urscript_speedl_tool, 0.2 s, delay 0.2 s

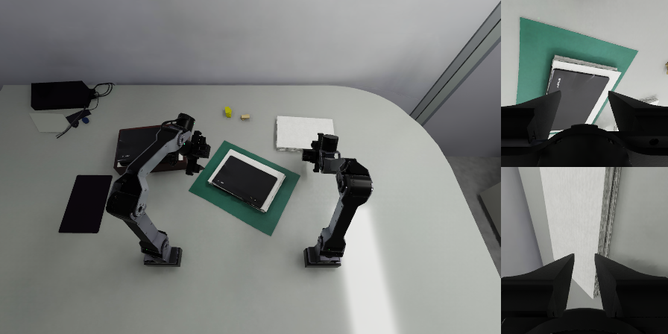R 285 949 655, -8 63 77, -2 77 -64, 24. L -170 869 540, 33 92 23, 14 -29 95, 68. Camera 1028, 1 86 50, 100 -1 0

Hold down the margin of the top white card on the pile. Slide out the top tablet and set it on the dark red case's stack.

speedl(in_tool([-0.222, 0.111, -0.098, -0.31, -0.08, -0.27]), a=5) # right
rq_move(250) # right
speedl(in_tool([-0.166, 0.069, 0.194, 0.73, -0.50, 0.17]), a=5) # left
rq_move(5) # left
